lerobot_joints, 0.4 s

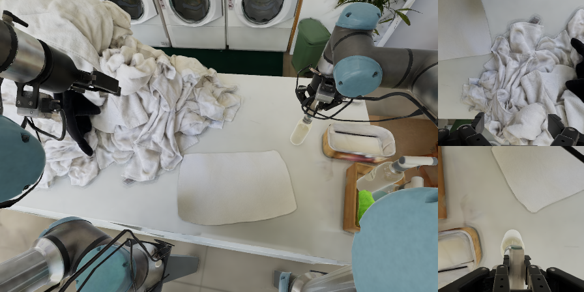R joints 87 -79 99 -110 -90 12, 552 -194 193, 0 1 -100, 25 97 1, 21. L joints 73 -126 113 -104 -81 -15, 379 365 418, 47 1 -88, 0 100 1, 88. Camera 76 7 767, 46 14 -87, 15 -99 -7
{"right_j1.pos": 87.4, "right_j2.pos": -79.0, "right_j3.pos": 99.2, "right_j4.pos": -109.9, "right_j5.pos": -89.9, "right_j6.pos": 12.4, "right_grip.pos": 24, "left_j1.pos": 72.6, "left_j2.pos": -125.7, "left_j3.pos": 112.9, "left_j4.pos": -104.1, "left_j5.pos": -81.4, "left_j6.pos": -15.0, "left_grip.pos": 100}

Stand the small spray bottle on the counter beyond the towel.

{"right_j1.pos": 87.5, "right_j2.pos": -78.9, "right_j3.pos": 99.2, "right_j4.pos": -110.0, "right_j5.pos": -90.1, "right_j6.pos": 12.5, "right_grip.pos": 53, "left_j1.pos": 71.1, "left_j2.pos": -126.1, "left_j3.pos": 114.4, "left_j4.pos": -105.6, "left_j5.pos": -81.2, "left_j6.pos": -16.0, "left_grip.pos": 100}
